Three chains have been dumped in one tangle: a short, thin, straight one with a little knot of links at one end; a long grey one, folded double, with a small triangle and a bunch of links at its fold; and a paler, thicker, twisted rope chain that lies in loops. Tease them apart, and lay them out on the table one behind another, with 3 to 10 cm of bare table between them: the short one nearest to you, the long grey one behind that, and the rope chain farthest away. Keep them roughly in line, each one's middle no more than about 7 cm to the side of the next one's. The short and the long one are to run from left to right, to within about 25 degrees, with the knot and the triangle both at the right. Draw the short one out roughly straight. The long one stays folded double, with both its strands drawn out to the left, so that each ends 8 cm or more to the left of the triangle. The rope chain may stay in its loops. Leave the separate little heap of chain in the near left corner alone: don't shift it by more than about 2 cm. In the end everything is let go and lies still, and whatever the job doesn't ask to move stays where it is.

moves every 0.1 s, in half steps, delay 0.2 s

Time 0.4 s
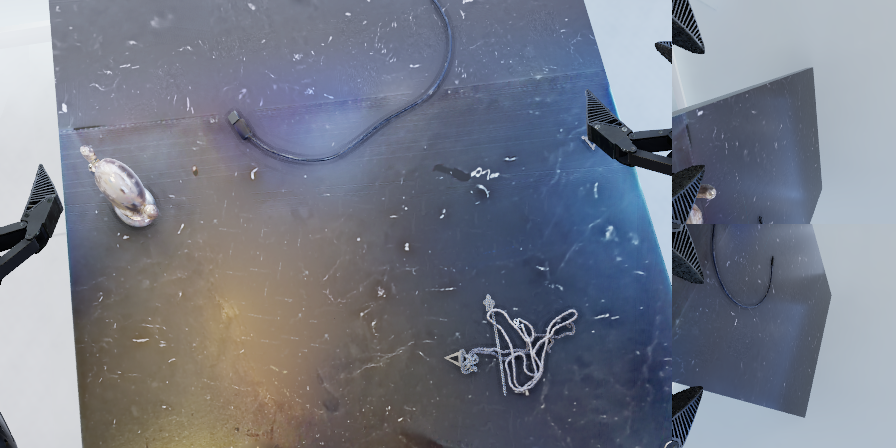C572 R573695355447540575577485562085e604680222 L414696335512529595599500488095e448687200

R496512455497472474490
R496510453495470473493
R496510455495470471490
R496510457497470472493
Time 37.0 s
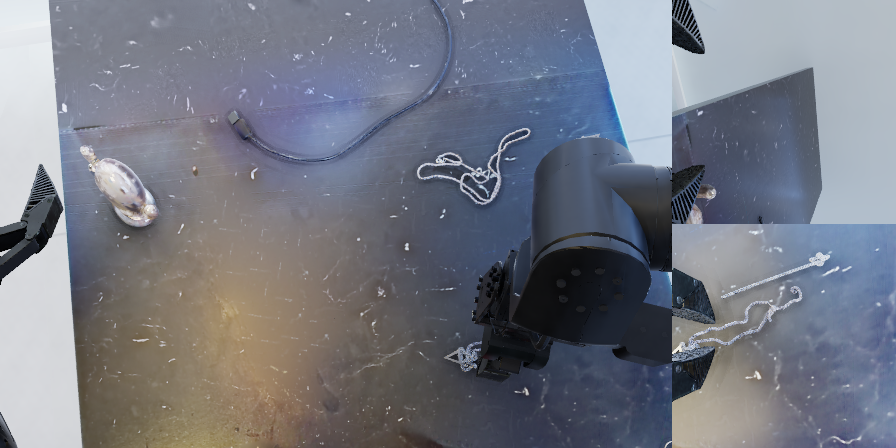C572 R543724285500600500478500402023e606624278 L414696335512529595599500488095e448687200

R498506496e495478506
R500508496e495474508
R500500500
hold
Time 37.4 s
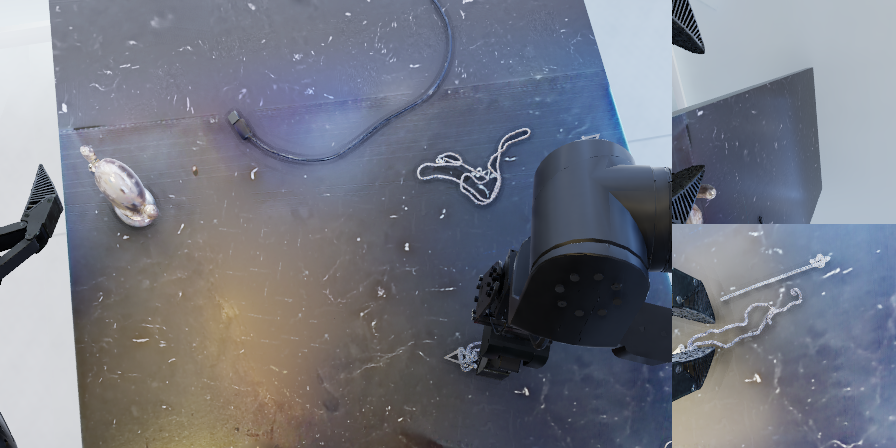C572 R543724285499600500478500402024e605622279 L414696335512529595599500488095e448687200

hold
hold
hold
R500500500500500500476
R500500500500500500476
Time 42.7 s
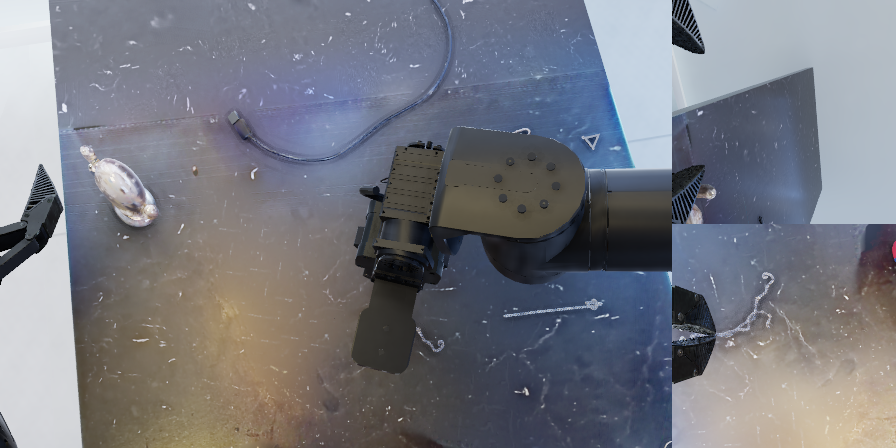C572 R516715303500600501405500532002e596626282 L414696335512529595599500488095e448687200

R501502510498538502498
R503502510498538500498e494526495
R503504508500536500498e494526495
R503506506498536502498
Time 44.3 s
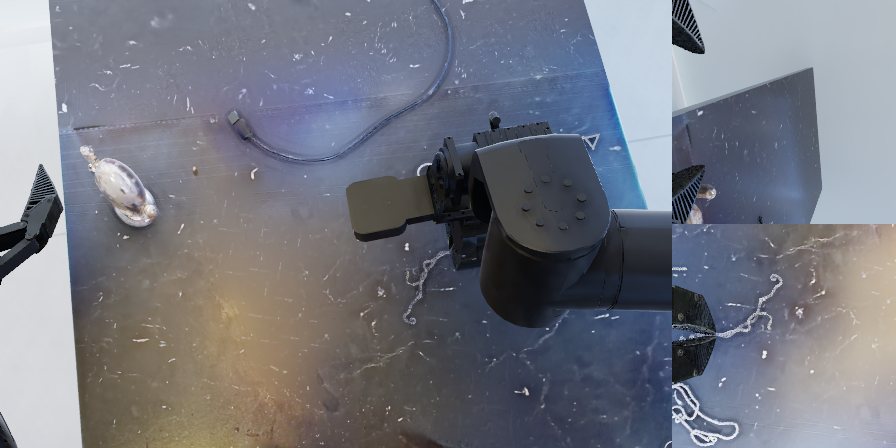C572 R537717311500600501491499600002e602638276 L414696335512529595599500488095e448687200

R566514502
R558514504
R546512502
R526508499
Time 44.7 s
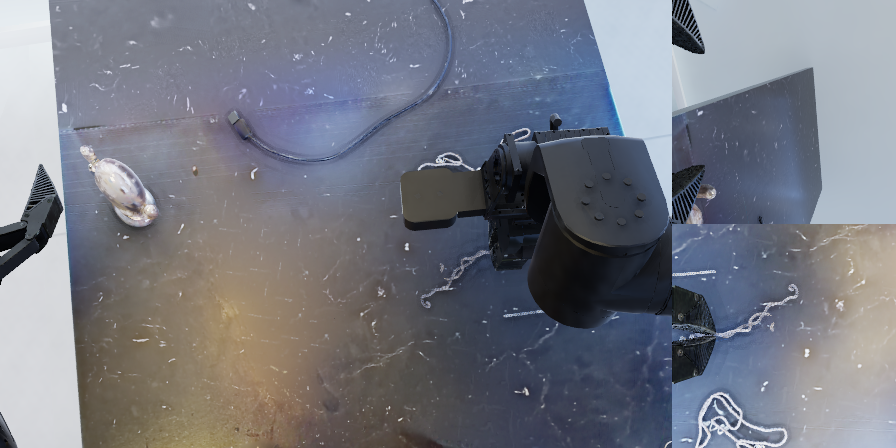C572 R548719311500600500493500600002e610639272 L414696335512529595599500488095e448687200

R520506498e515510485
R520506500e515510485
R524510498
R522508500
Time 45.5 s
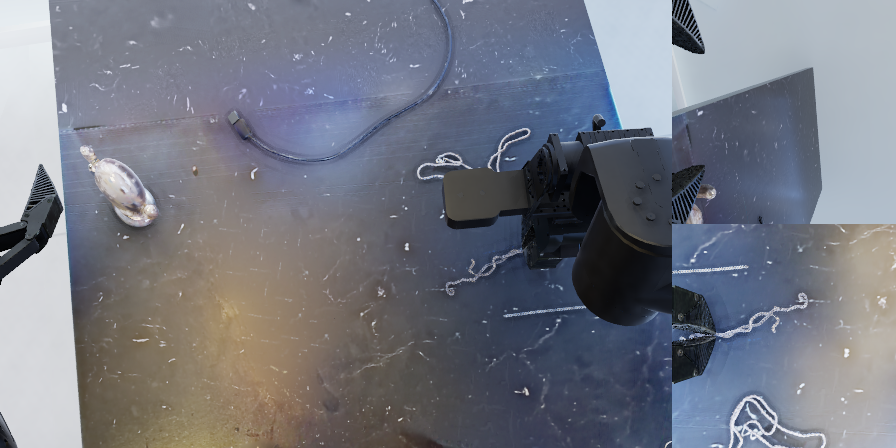C572 R557721312500600500493500600002e617639267 L414696335512529595599500488095e448687200

R510504501
R506504499
R504502498
R504502500
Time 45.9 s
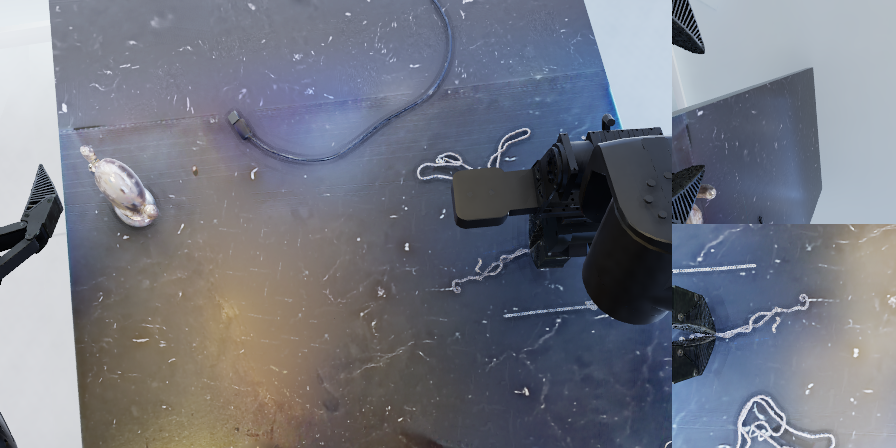C572 R558722312500600500493500600002e618639266 L414696335512529595599500488095e448687200

hold
hold
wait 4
R514504505502516498498
R525508510502534498498
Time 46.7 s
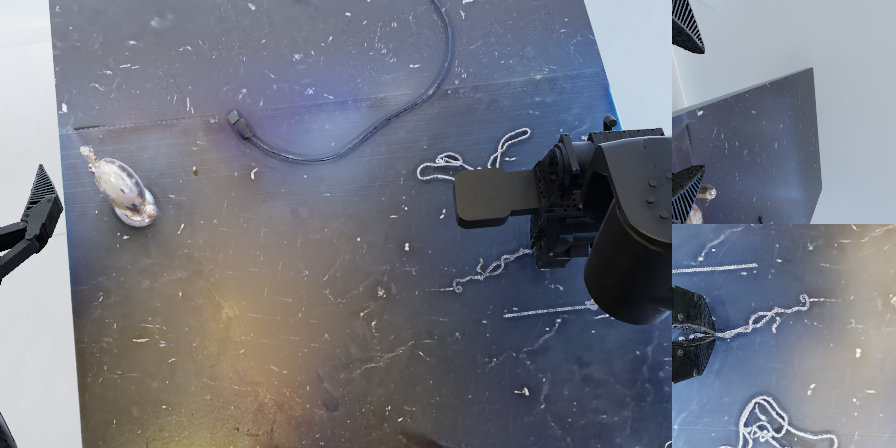C572 R559722312500600500496500600002e618640266 L414696335512529595599500488095e448687200

R512506505500522500514
R498504500498504502514
R496502498498500500511
R498500498500500500505
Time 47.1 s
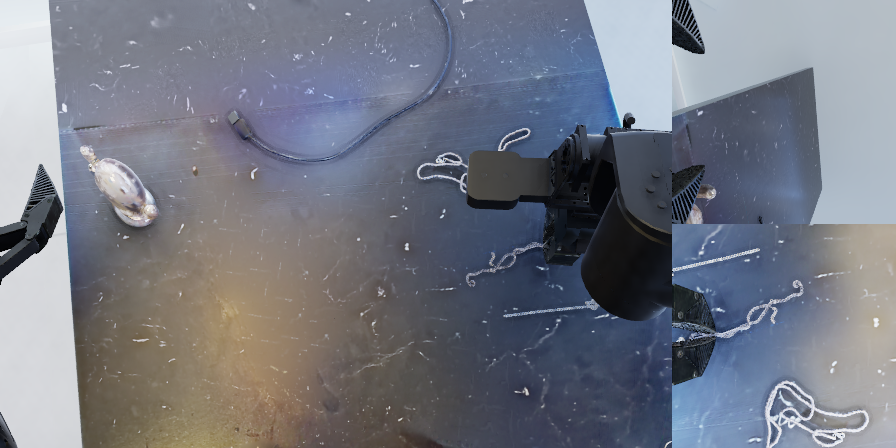C572 R562723314500600500508500600012e617641266 L414696335512529595599500488095e448687200

hold
hold
hold
hold
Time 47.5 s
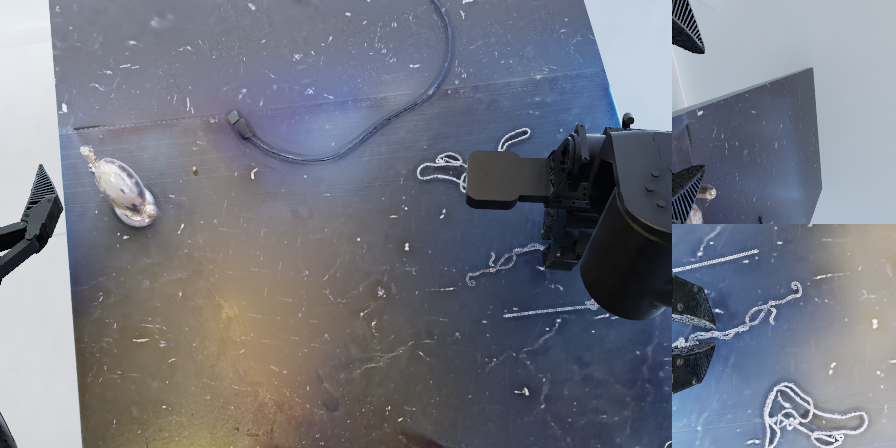C572 R562723313500600500508500600015e618641265 L414696335512529595599500488095e448687200

R508456505499494506518
R517412510501490510518
R545396538505494515532
R560406548504496516524
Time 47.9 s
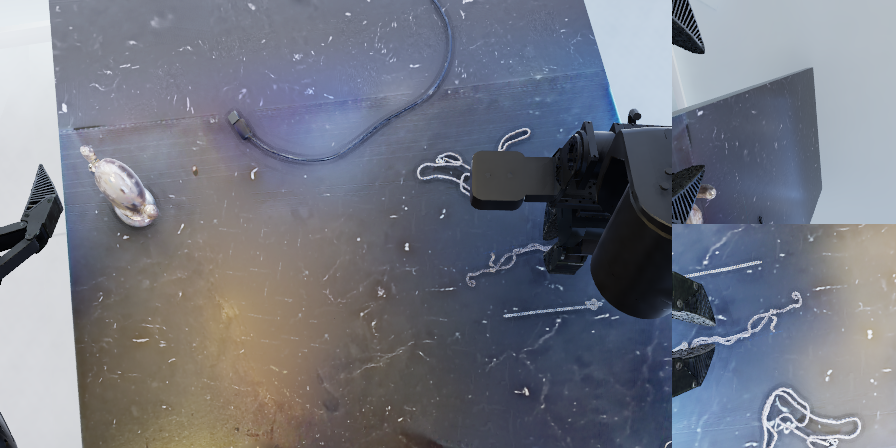C572 R563715313497600499504501600027e622637263 L414696335512529595599500488095e448687200

R577414554502500516534
R577418552502500516524
R551450535503502508516
R521482514502504500506
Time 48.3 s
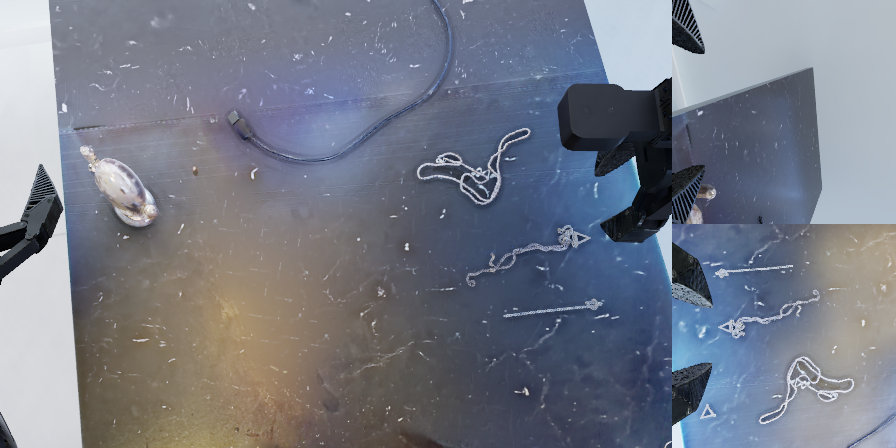C572 R574698322483599499499500600063e631629258 L414696335512529595599500488095e448687200

hold
hold
hold
hold
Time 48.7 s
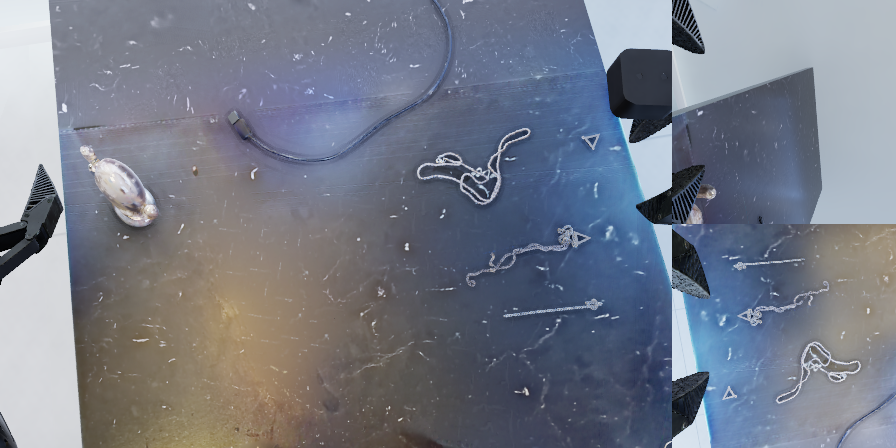C572 R577695324483599501501499600069e633626256 L414696335512529595599500488095e448687200

hold
hold
hold
hold
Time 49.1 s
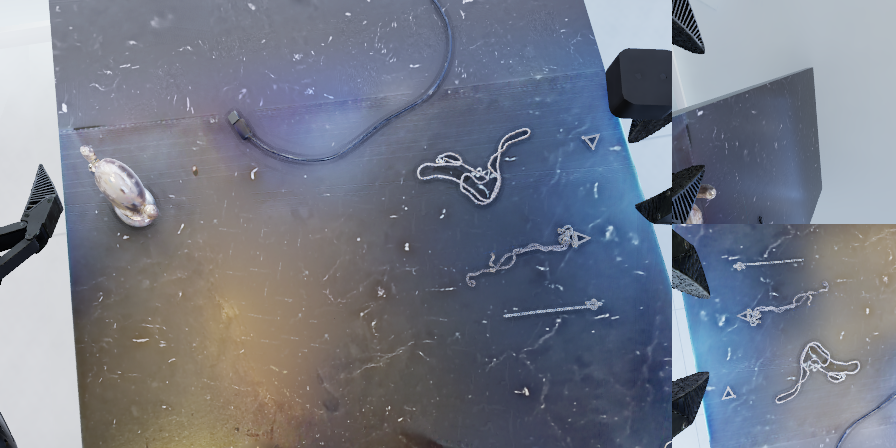C572 R577695324483599501501500600069e633626256 L414696335512529595599500488095e448687200

hold
hold
hold
hold
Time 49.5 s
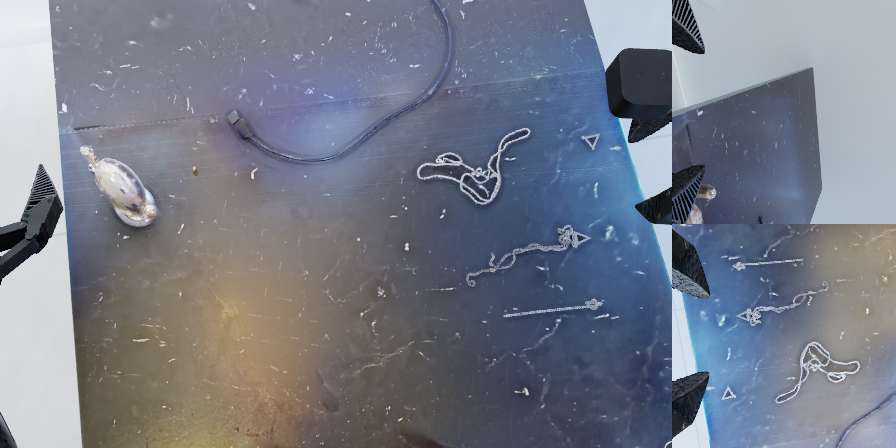C572 R577695324483599501501500600069e633626256 L414696335512529595599500488095e448687200

hold
hold
hold
hold
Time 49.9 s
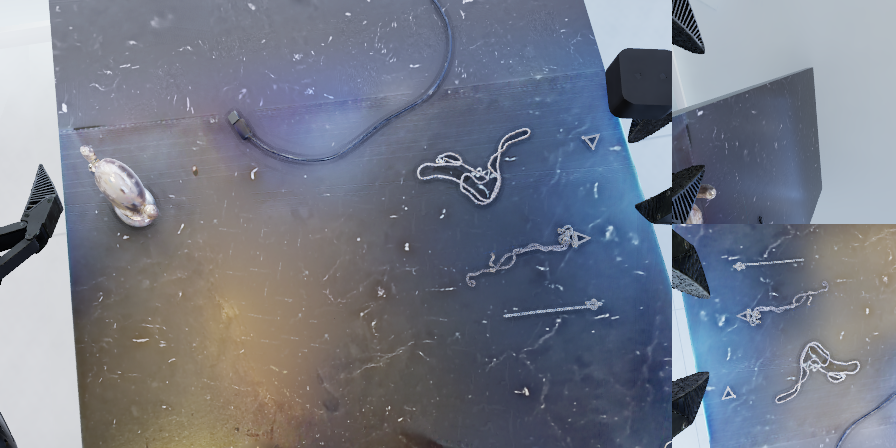C572 R577695324483599501501500600069e633626256 L414696335512529595599500488095e448687200

done
